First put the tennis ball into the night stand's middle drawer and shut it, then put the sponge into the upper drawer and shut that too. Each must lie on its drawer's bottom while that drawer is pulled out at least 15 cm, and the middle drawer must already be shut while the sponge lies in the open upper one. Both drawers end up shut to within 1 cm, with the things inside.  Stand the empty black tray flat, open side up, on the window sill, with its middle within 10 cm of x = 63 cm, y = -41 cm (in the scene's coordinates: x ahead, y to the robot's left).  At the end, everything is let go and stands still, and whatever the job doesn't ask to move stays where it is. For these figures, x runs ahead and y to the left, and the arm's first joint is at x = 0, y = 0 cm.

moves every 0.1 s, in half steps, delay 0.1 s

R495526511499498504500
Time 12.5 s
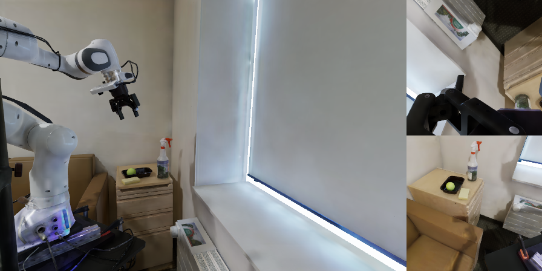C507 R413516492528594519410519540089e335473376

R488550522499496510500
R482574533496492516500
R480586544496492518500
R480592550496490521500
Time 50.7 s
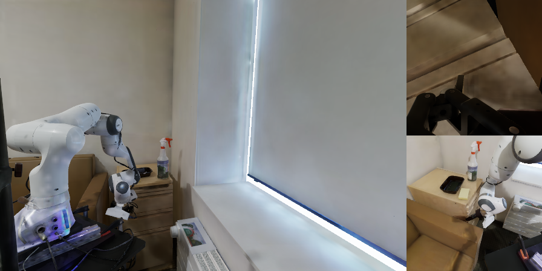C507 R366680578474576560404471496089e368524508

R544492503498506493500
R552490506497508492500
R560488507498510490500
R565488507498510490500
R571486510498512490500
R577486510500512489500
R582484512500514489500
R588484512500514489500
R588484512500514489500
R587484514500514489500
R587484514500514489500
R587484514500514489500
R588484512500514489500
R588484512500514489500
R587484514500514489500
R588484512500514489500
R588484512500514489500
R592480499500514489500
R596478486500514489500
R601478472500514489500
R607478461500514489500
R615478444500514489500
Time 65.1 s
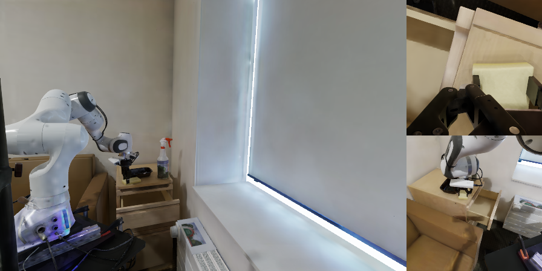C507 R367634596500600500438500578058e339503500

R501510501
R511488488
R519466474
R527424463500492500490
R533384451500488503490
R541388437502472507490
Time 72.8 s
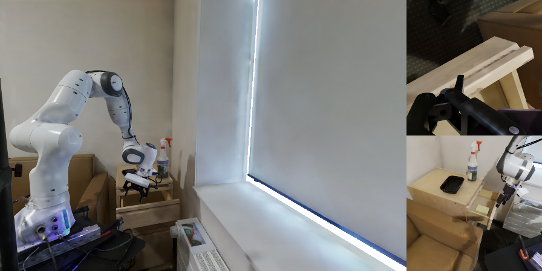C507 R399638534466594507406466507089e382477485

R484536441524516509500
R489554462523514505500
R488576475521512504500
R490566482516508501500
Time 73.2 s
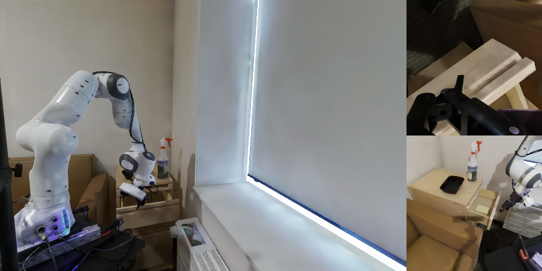C507 R398644526463590522409460511089e391479483

R494574494514506500500e554564521
R499580504516508498500e551572524
R502588510517510497500
R503572506514508497500
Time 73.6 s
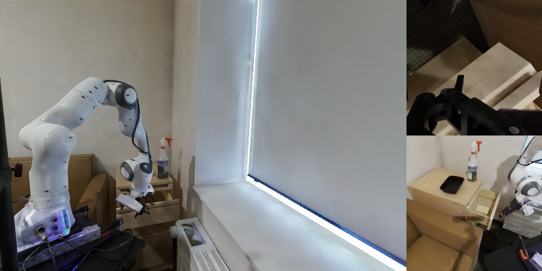C507 R397655524463588531410458512089e399489486

R503578503513508495500
R502580507513510495500
R500588511514510494500
R499568510513508495500
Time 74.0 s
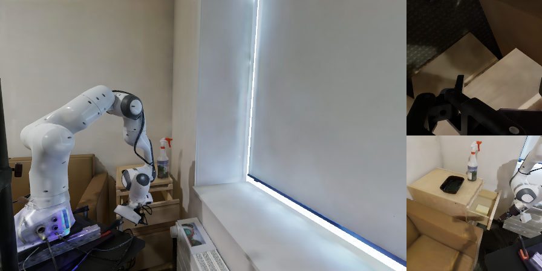C507 R397667524467587536410459515089e404500490

R493564521510508496500
R492558534508510494500
R487536554508508494500
R478516567506504494500
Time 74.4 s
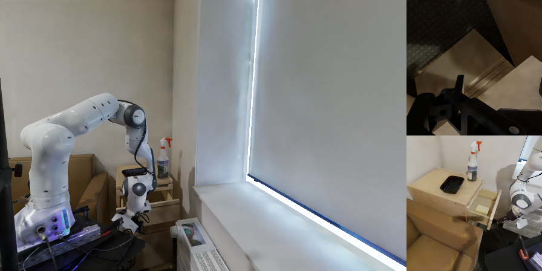C507 R396677526470586541410460518089e405510493

R467502581507502496500
R464494590508504494500
R471492574508504497500
R468492583510504496500
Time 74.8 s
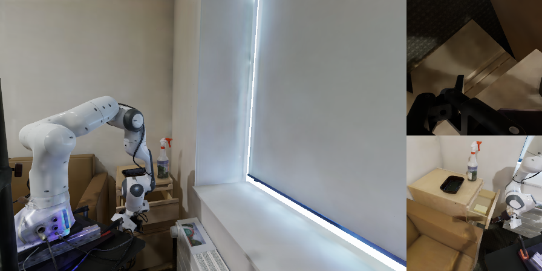C507 R392680536471585544410460519089e402514496

R465494589511506497500e450508527
R469494579510506496500e454508525
R467494587511506497500
R463494594513506495500
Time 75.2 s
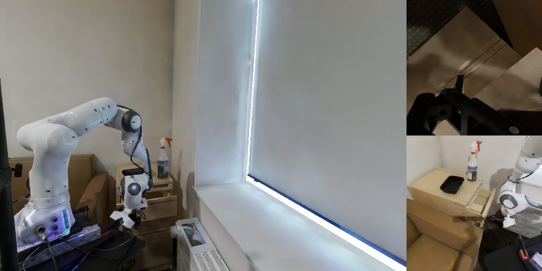C507 R388680546473583548411459520089e398516498

R468494583511506497500
R467494590513506495500
R464494593513506495500
R469494581513504495500
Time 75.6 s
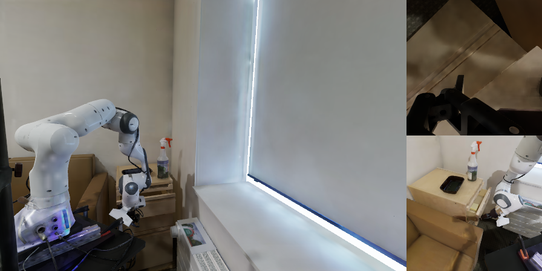C507 R384680557475581553411459521089e393518501

R471494580510502496500
R472494573507502496500
R479494557506502497500e462510514
R480494553
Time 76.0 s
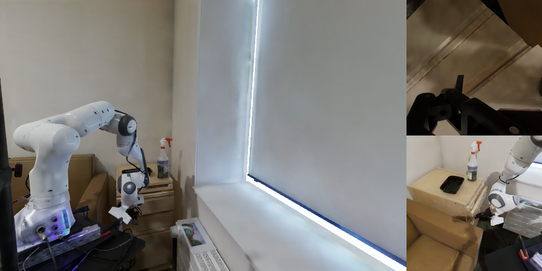C507 R380680566476579556412458521089e390521503

R483494547
R485494539
R487494537
R487494534
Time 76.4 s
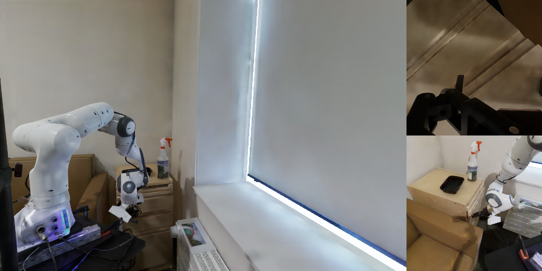C507 R378680571476578557411458520089e388523504

R487492534
R487492534
R487492534
R485492536
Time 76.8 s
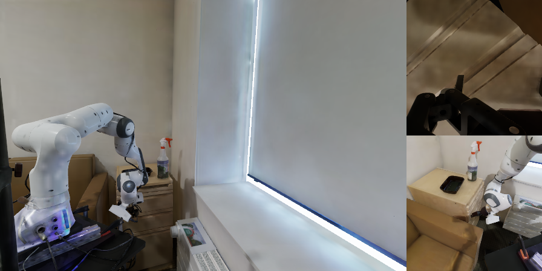C507 R377680573476579557411459520089e386524504

R485492533
R484490532
R482488533
R481486532
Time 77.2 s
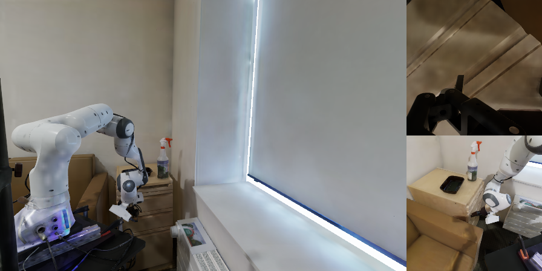C507 R378681574477580556411460521089e386524504

R481486532
R481484532
R481484532
R481484532
R481484532
R490482507
R501478482
R512444467502504510500
R523412453498508520500
R525372465497510533500
R521340484495512543500e568366443
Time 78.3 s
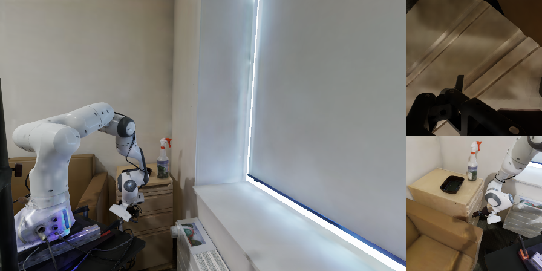C507 R381677570473579555415454525089e391519502

R513322498490512548500e554356435
R497360494491508536500
R483360492488506536500
R474356489484508537500
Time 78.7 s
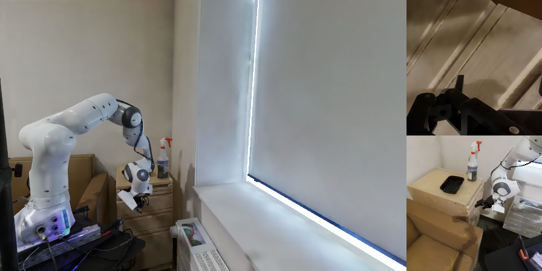C507 R387659573464575555425441531089e400507495

R479342491478510540500
R489328500474514533500
R492322506471516528500
R488330524466520518493
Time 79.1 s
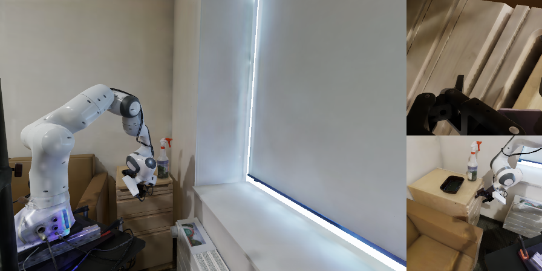C507 R388640578455573551438433541089e399495490

R484344540463522509493
R477384550465522499487
R470418557467520494492
R473444563471518489494
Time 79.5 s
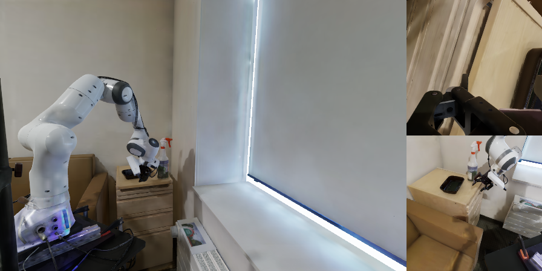C507 R389617589458580544446440559074e389483487

R483470544479514491500
R490484551480514486490
R496490560480516484490
R496494576480518481493
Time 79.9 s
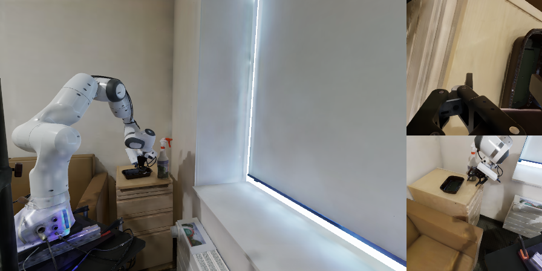C507 R387612597466586539447448567067e380482489

R490498565484514485500
R485506568484514488492
R489510564483512489492
R492512561483512489494
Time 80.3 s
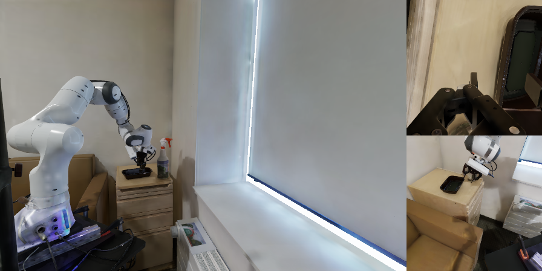C507 R387611608476591535448458575059e373486494

R490510557484510490500
R488508541487506493500
R488514527489504497500
R488518516490502499500
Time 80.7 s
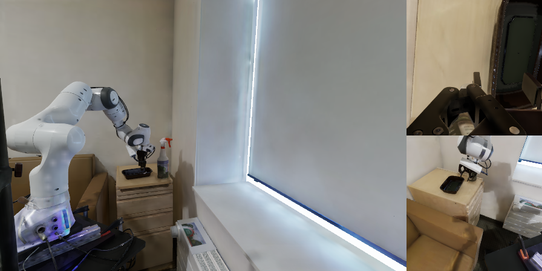C507 R386613616483593532450464579056e368493499

R490520507492500500500
R487518505492500500500
R486516503492500500500
R484514502493500502500
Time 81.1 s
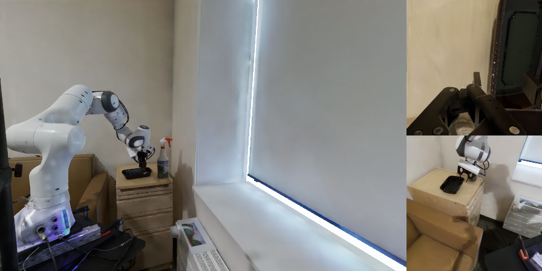C507 R387616619484594531450465579056e368498501

R483512500493500502500
R483508500493500502500
R483502498493500502500
R484498496493500502500
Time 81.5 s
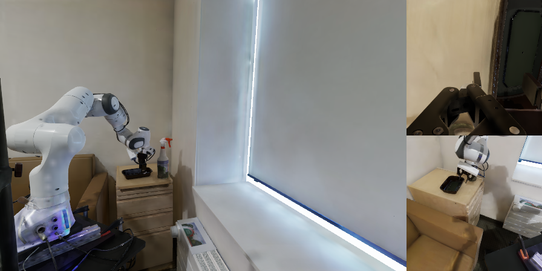C507 R386619620485594531450465580056e367500502

R484496493493500502500
R486494492493500502500
R486494492492500503500
R487494493493500502500
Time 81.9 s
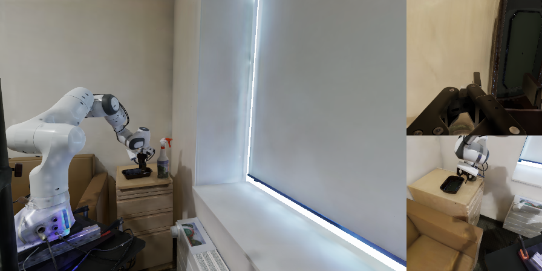C507 R386619620484594530451466580056e367501502

R491496495
R496498496
R500500497
R503500497
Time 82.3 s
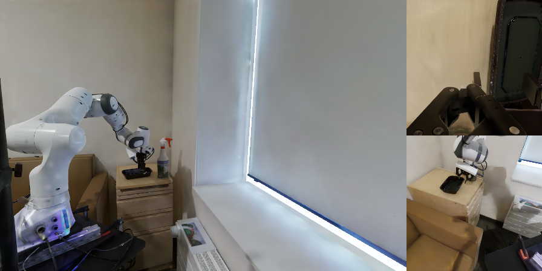C507 R384619620484595528451468581056e366501502

hold
hold
hold
hold
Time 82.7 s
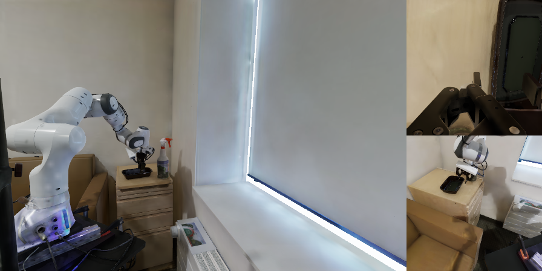C507 R385619619484595528451468581056e366501503

R496516504
R493532507
R489546512
R488550516
R486548520
R489536520
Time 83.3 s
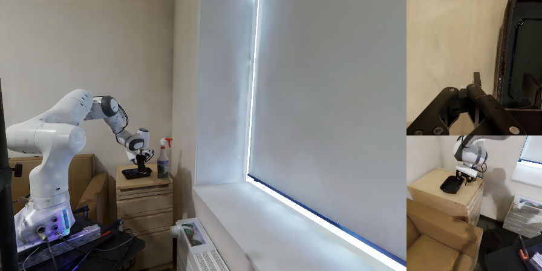C507 R384624619484595526450469581056e366504504

R491528521
R492522523504502501500
R493520521
R492520520
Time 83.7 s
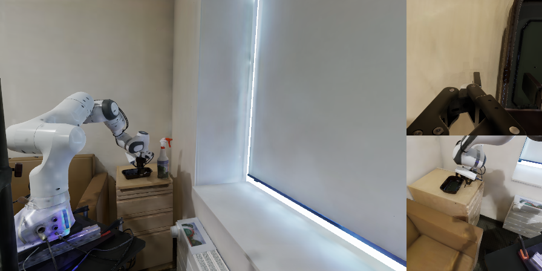C507 R383628620484595526450470581056e365508505

R491522519
R492522517
R492516517504502504460
R493512516504502504460
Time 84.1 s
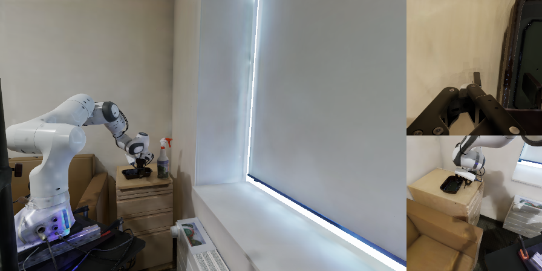C507 R383631621484595526450470581054e365510505

R495506514504502504460
R495504511504502504460
R495502511504502504467
R495502511504502504476
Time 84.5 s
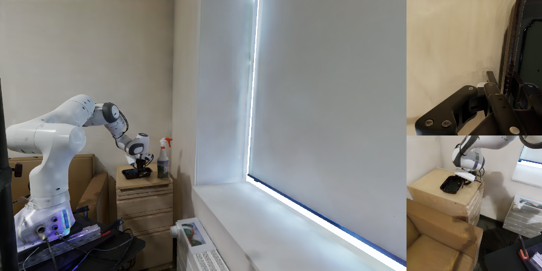C507 R382631621484595526450470581020e366512506

R496502510503502503485
R499504507504502501491
R500504506503502500491
R500504503503502500491
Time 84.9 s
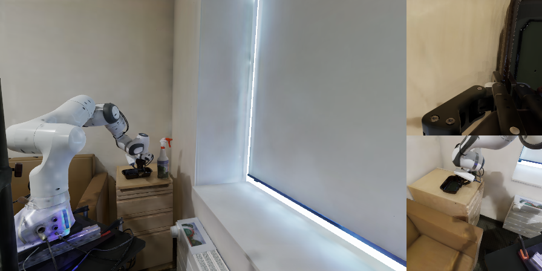C507 R382631622483595527451468581010e366512506

hold
hold
hold
hold
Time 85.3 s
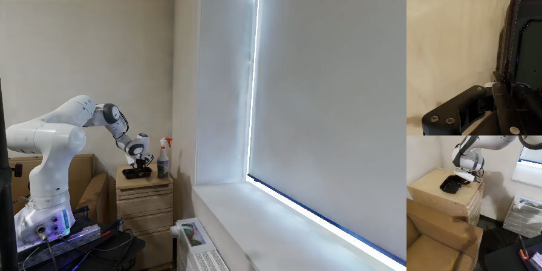C507 R382631623483594528452467581010e366512506

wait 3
R503476497
R501448496
R504406484499500501491
R504366470497502503491
R510370438494508506491
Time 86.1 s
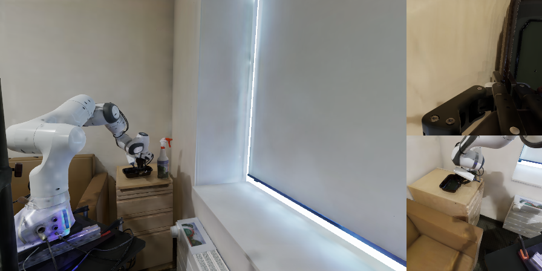C507 R382628624483594530452466581010e366510505

R510390405492512509491
R510418380489516512491
R504446391489512509491
R507460388490512507491
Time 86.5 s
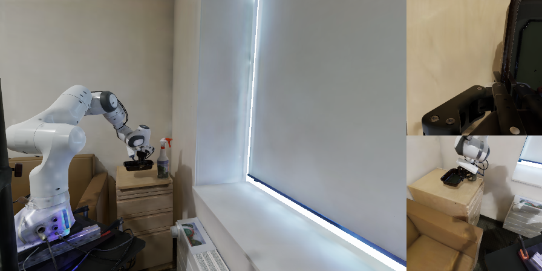C507 R385615617482594530459465584010e366497501

R510466388493514507491e507406443
R516466382493516507491e510406440
R510466402496512507491
R510462399497512509491
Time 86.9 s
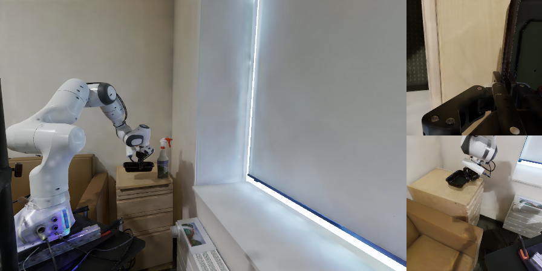C507 R388614603481594528468467589010e367487495

R509460398497514509491
R513460388496516510491
R508462408496512507491
R510462405496512507491
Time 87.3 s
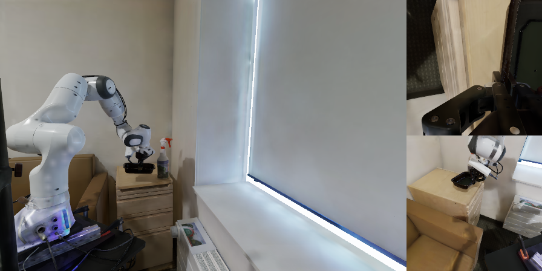C507 R391613593481594528475468592010e368480491

R513462402497514509491
R519464393496518510491
R513466411496514507491
R519464410496514507491
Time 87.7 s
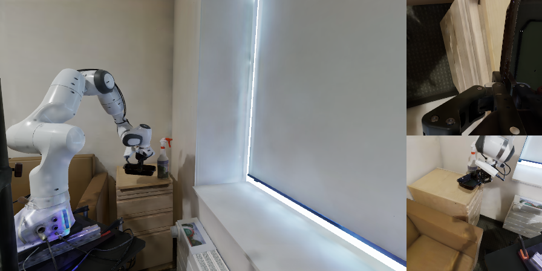C507 R394612581480594527484470594010e370475485

R523464409496516507491
R530464399495518509491
R523466415496516507491
R528466416494516506491
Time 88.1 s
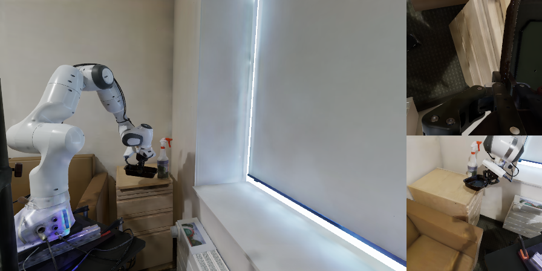C507 R399611570480595526492472596010e371470481

R529466414494518506491
R536468407493522507491
R526468423494520506491
R532468423494522506491
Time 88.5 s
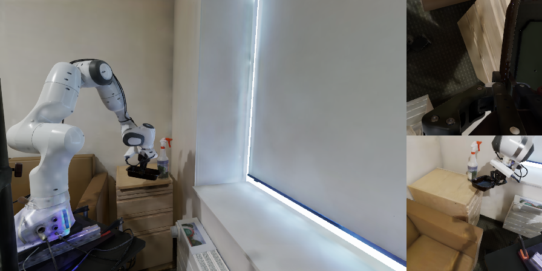C507 R407610559481595524501476597010e373466476

R535468423493522507491
R542470416492524506491
R532472429494520506491
R535472428492520506491
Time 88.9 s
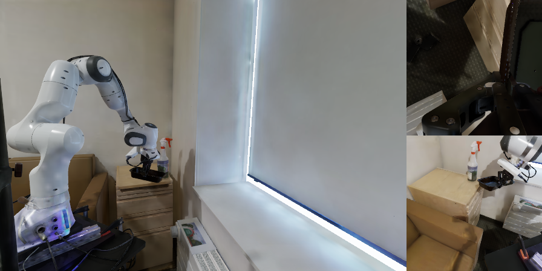C507 R415609550484596523511478597010e374464472

R539472427492522506491
R548472421492524506491
R534474433494518506491
R537474433493520504491
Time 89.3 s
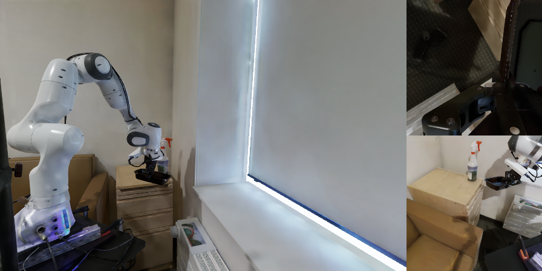C507 R422609542486597522520481596010e376463470

R541474434493522504491
R548474430492524503491
R535474443493518504491
R540474441494520503491
